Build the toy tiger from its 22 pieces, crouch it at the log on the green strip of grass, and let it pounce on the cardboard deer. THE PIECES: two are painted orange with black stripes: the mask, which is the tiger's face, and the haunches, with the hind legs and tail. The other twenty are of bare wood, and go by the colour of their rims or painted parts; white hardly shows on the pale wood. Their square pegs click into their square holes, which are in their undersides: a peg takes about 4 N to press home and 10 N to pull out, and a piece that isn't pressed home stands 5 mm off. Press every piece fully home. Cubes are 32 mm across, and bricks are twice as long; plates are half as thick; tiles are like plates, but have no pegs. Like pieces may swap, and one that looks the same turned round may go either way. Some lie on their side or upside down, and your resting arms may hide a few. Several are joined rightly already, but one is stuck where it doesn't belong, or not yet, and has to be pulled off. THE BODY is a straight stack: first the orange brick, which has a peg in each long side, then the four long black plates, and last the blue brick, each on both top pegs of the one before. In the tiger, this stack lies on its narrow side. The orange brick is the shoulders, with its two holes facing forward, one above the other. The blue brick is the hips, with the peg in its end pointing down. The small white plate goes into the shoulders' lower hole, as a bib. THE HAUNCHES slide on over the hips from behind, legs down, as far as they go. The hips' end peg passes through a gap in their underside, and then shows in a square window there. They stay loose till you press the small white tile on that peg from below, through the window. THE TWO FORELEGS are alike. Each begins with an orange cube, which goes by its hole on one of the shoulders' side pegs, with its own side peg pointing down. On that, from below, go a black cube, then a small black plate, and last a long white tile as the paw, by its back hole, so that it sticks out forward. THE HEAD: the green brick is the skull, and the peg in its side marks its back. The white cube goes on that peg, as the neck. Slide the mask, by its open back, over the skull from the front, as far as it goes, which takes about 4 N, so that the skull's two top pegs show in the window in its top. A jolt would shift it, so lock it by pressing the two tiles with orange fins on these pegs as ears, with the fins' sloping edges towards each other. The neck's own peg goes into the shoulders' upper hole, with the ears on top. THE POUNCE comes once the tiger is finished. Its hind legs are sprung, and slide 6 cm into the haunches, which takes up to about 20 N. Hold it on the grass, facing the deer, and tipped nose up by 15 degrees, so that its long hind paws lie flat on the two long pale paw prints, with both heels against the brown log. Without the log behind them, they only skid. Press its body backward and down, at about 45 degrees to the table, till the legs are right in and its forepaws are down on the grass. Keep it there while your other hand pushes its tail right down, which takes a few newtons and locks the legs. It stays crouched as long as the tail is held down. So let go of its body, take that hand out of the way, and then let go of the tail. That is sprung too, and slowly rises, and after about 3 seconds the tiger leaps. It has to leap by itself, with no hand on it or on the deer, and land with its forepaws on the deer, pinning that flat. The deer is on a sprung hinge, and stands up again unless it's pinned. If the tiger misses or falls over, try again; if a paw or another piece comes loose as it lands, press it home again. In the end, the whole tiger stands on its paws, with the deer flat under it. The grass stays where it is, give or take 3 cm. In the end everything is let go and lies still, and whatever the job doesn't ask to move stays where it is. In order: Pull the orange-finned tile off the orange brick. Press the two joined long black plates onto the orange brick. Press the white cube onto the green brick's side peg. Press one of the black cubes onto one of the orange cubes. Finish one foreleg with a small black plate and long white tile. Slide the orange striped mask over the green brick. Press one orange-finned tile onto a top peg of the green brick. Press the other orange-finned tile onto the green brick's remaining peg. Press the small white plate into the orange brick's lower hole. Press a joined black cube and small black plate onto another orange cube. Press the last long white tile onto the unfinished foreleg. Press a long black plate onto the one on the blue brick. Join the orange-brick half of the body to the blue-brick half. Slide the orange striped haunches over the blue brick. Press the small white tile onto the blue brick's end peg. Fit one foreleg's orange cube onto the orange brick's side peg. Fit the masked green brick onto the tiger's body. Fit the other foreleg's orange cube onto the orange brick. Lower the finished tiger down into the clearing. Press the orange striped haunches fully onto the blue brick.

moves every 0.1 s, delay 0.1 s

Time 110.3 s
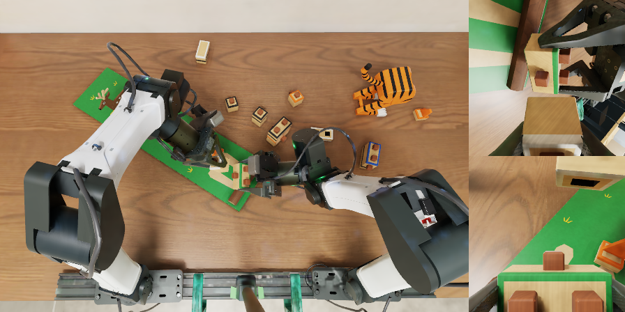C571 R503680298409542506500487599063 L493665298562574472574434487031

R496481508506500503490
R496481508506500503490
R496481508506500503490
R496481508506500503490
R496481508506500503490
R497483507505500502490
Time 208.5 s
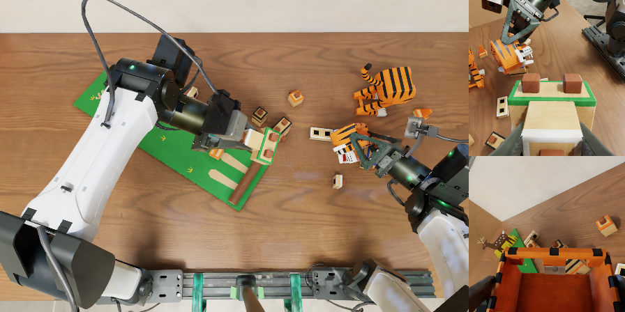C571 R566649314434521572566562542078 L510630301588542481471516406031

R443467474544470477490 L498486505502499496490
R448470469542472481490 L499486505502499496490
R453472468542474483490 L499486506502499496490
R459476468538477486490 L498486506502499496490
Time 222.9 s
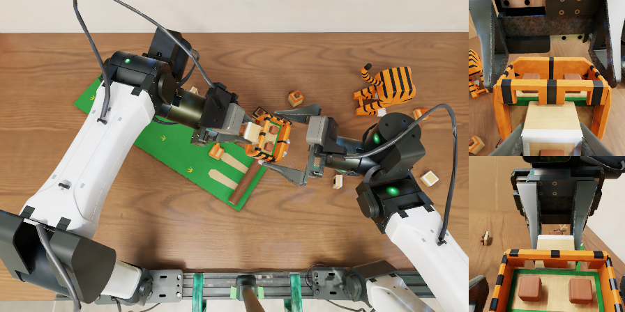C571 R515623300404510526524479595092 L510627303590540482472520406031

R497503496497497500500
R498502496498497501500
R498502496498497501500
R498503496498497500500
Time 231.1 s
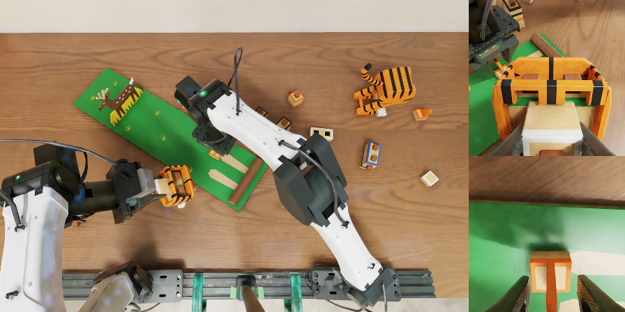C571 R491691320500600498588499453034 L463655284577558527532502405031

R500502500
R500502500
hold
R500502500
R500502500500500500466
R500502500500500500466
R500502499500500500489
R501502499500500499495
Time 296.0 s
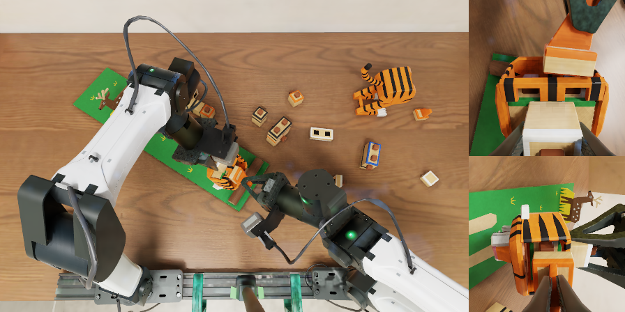C571 R504656287423544546459410516005 L493660299551582474461495408031

L511492500500499496490
L511492500500499496490
L511492500500499496490
L511492500500499496490
L511492500500499496490
L511492500500499496490
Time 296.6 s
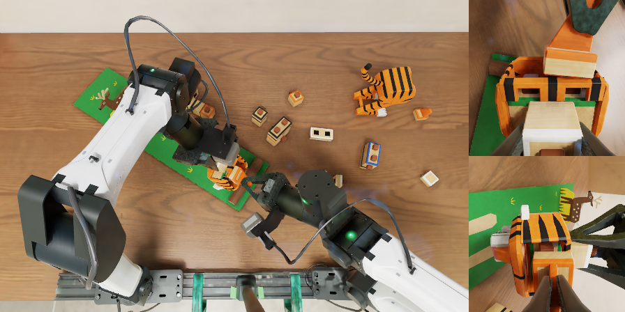C571 R504656287423544546459410516005 L493660299550582474461494408031

L510492500500499495490
L510492500500499495490
L510491500500500495490
L510492499499500495490
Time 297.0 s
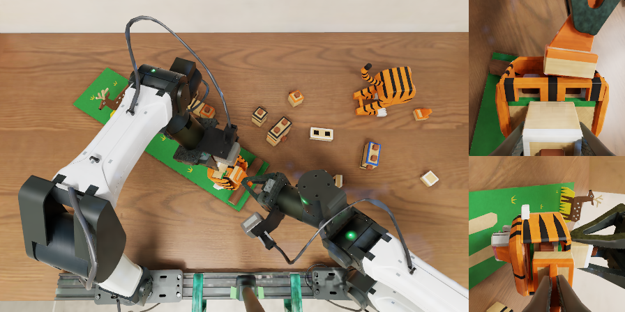C571 R504656287423544546459410516005 L493661300550583474462495408031

L510492499500500495490
R500498501 L507494499501500495490
R500496502501501500495 L505496498503500496490
R499499499500499500495 L506492501503499495490
R498503495499498499495 L507489504502499495490
R497507492497496499495 L509488507501498495490
R497511489496495498495 L510485510502498494490
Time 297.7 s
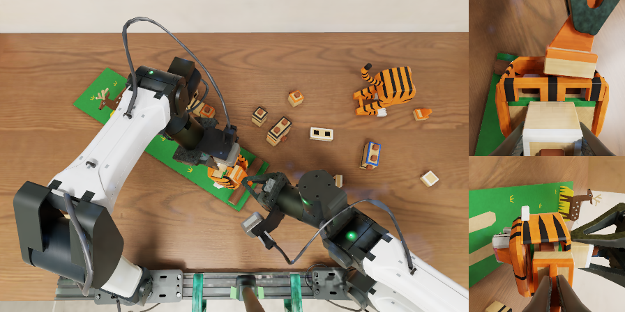C571 R504656288423544547459410516005 L493660300550583477462498408031

R497516486494494497495 L511481513503498493490
R497522482492493496495 L512477515504497491490
R497521483492493497495 L513478512505499493490
R497519484493493497495 L513480510506501494490
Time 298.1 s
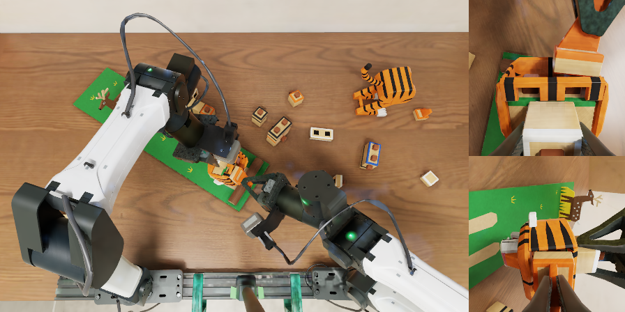C571 R504657287423545546458411517005 L493658301551583479462499408031

R498515485494494498495 L512481510509503497490
R498515485494494498495 L513480510510504498490
R498512489495495498495 L513482507510506499490
R498507492496496499495 L513483506510506500490
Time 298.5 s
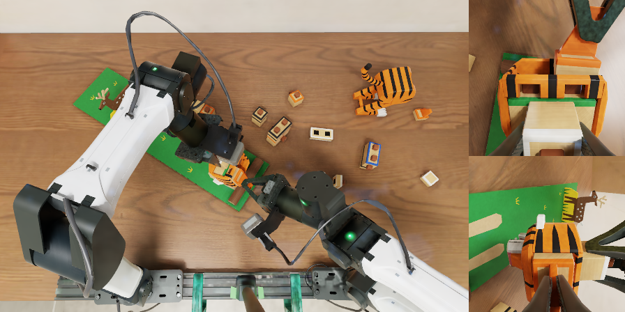C571 R504658287424545546458411517005 L494657301547586480459501409031

R498494501501499501495 L514490496505506499490
R499480510506502503495 L516496487499506499490
R500476512507503504495 L520496484495505496490
R500472514508504504495 L524496481493505493490
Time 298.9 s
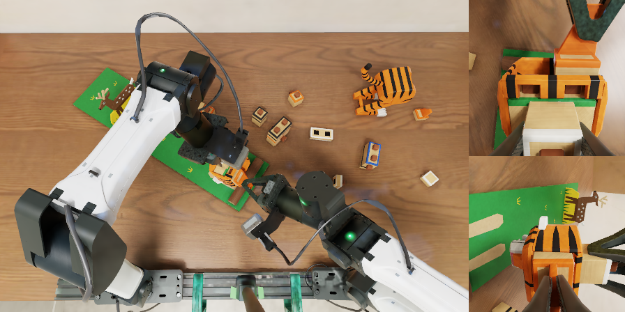C571 R504658287424546546457411517005 L495657301541590482454503411031

R498484507504501502495 L533482482493504485490
R496497500501498500495 L541469482493503478490
R495498500500498500495 L549462477491503473490
R495499500 L557455472488504468490
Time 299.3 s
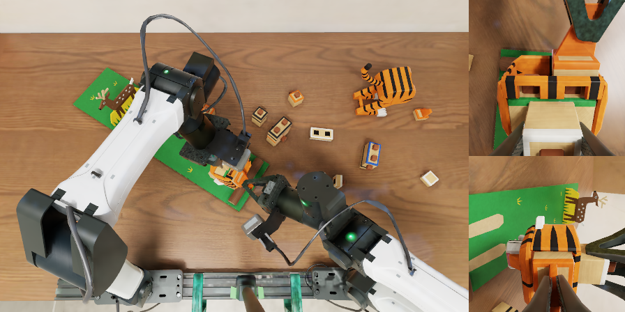C571 R505658286424546546457411518005 L495657300539590482453503412031

R495499501 L556455472488504468490
R495498501 L556455472488504468490
R497495502 L541468481492503477490
R498491504502500502495 L527480490496502486490
R498489506503501502495 L514489497499501494490
R499488507503501502495 L501497504502500501490
R500488507503501502495 L497499506503500503490
R500487507504502502495 L493502508503500505490
R499487506504501502495 L493501507503500504490
R499487507504501502495 L493501507503500504490
R500487507504502502495 L493501507503500504490
R499487507504501502495 L493501507503500504490
R499487507504501502495 L494502507503500504490
R499487507504501502495 L494501507503500504490
R499487507504501502495 L494501507503500504490
R499487507504501502495 L494501507503500504490
R499488506503501502495 L494502507503500504490
R499488506503501502495 L494502507503500504490
R499488505503501502495 L494502506502500504490
R499488505503501502495 L494502506502500504490
R499488506503501502495 L494502506502500504490
R499489505503501502495 L494503505502500504490
R499489505503501501495 L494503505502500504490
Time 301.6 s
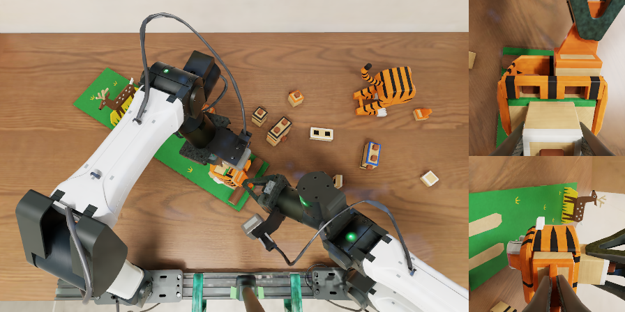C571 R505658287424545546458411517005 L495657301538591484453504412031

R499489505503501501495 L494503505501500504490
R499489505503501502495 L494503505502500504490
R499489506503501502495 L494503505502500504490
R500489506503501501495 L495503504501500503490
R499489505503501501495 L495503504501500503490
R499489505503501501495 L495503505501500503490
R499489505503501501495 L495503505501500503490
R500489506503501501495 L495503504501500503490
R500489506503501501495 L495503505501500503490
R499489505503501501495 L495503504501500503490
R499489505503501501495 L496497506501500502490
R499489505503501501495 L497491507500500500490
R500489506503501501495 L495494509
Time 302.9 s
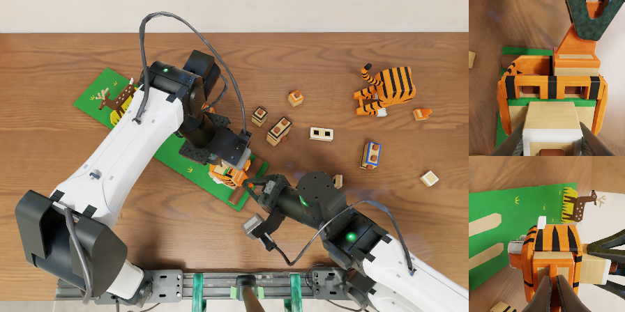C571 R504657287423544546458411517005 L495655301538591484453503412031

R500491506 L494500509
R500494504 L495504508
R500494504 L495504508
R500494504 L487517508491494492490
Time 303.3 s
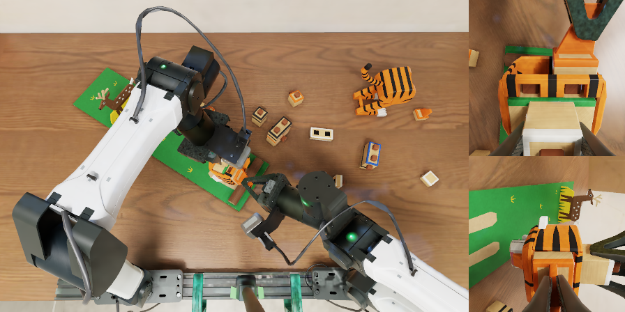C571 R504656287423544547459410516005 L495654301538591484453504412031

R500494504 L479529508483489484490
R500494503 L477531507484491487490
R500494503 L483528504489496493490
R499494503 L494517501495501496490
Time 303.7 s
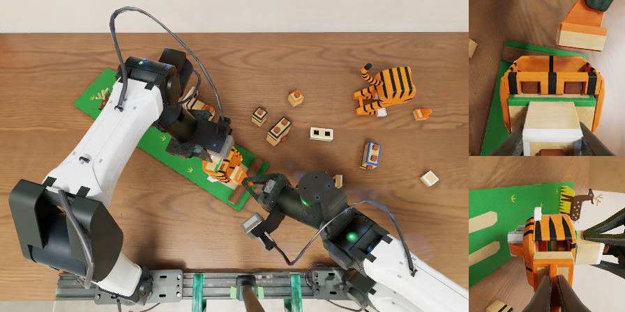C571 R504656287424544547458411516005 L489658304549585479463499407031

R499493503 L498513498496501498490
R499493503 L499512496496501499490
R499493504 L501512495496501500490
R499493503 L501511495496500501490
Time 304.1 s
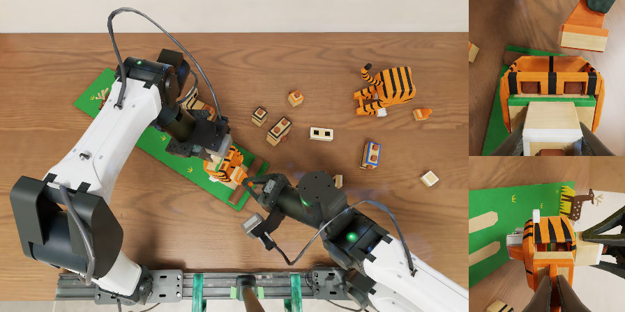C571 R504656287424544547458411516005 L490658304552583479462500407031

R499493503 L501510495496500501490
R499493503 L501510494496500501490
R499493503 L499510495496500501490
R499493503 L498510496496500501490
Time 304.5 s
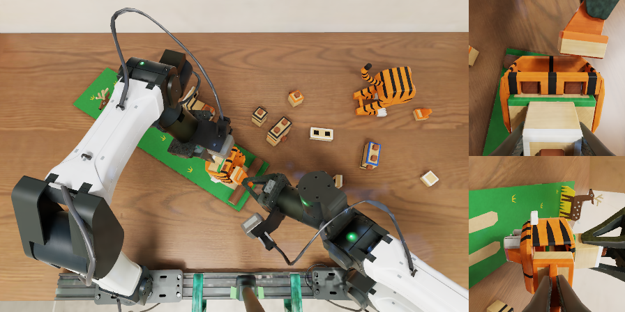C571 R504656287424544547458411516005 L491658303552582478462500408031

R500494503 L497510496496500501490
R500497502 L498510497497500501490
R501498502 L498510498497500501490
R501499502 L497510497497500501490
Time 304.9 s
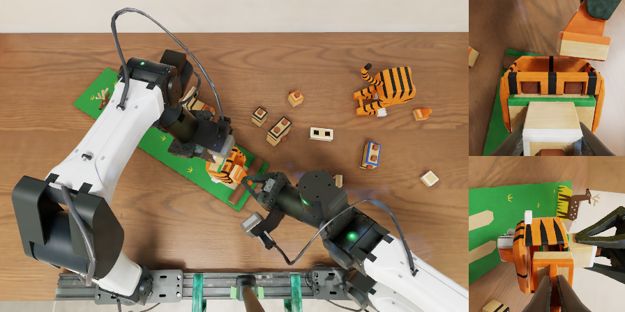C571 R504655288423543547458410515005 L491658303552582478462500408031

R501499502 L497510497497500501490
R501499502 L497510497497500501490
R501499502 L497510497497500501490
R501499502 L497511497497500502490
R501499502 L497509498497500501490
L498507499
L498507499
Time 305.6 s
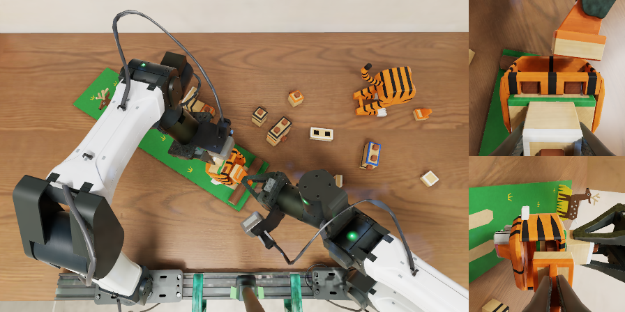C571 R504655288423543548458410515005 L491659303552582477462498408031

L498507500
L498507499
L498507500
L498507500
L498507500
L498507500
L498507500
L498506500
L498505500
L498504500
L499503500
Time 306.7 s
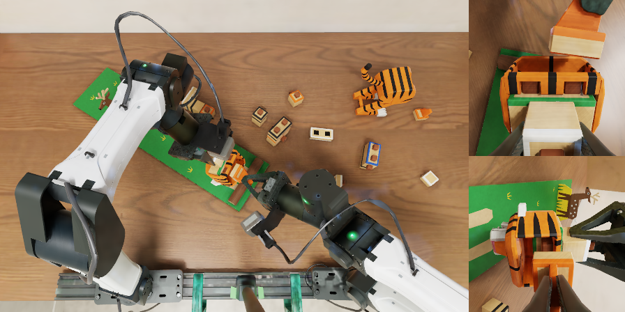C571 R504655288424543548459410515005 L491660302552582476462497408031

L499503500
L499503500
L498502501
L501500500501500501490
L504498500
L504497499502500502490
L505496498502500502490
L504495498502499502490
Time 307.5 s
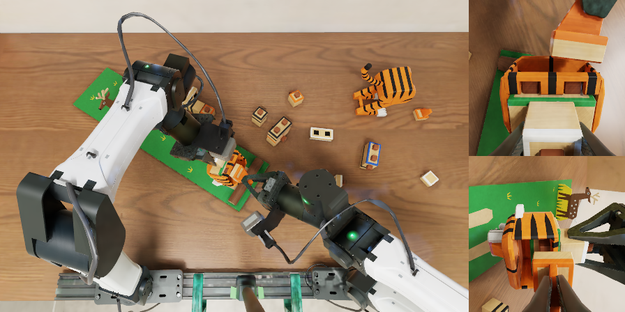C571 R504655288424543548459410515005 L492660302552582476462497408031

L504494497502499502490
L503494497502499502490
L502493497503500502490
L503491497503500501490
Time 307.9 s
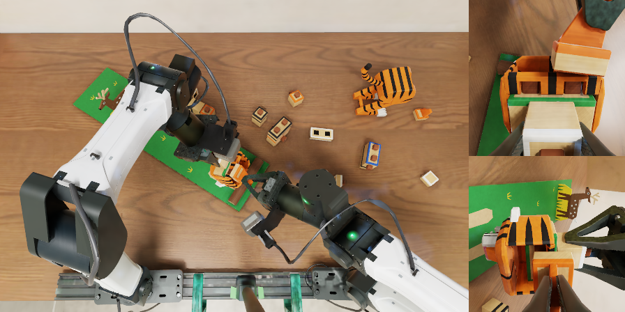C571 R504655288424543548459410515005 L493660302551582476462496408031

R499500499 L505489496503500499490
R499501499 L506488496502500498490
L508487495502500497490
L508487495502500497490
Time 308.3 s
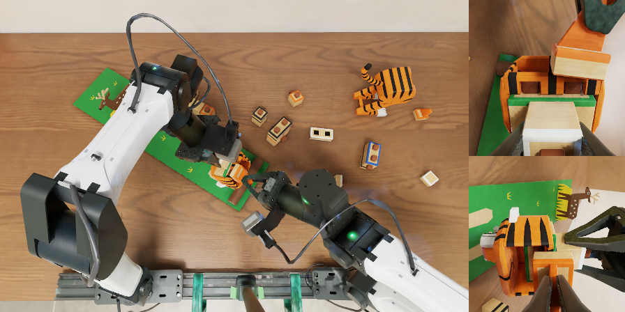C571 R504655288424543548459410515005 L494660301551583476462496408031

L508487495502500497490
L508487495502500496490
R499501498 L508487495502500496490
R499501498 L508487495501500496490
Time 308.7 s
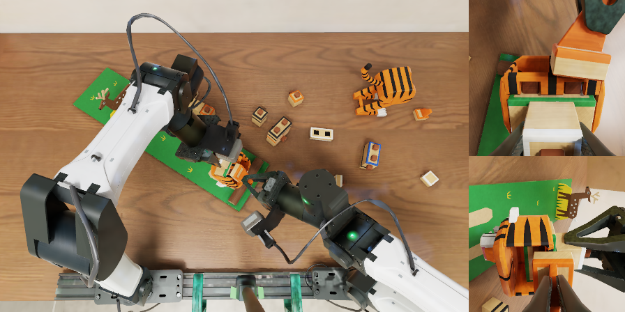C571 R504655288424543548459410515005 L494660301551583476462497408031

L508487495501500496490
L508487495502500496490
L508487495502500496490
L508487495501500496490
L508487495501501496490
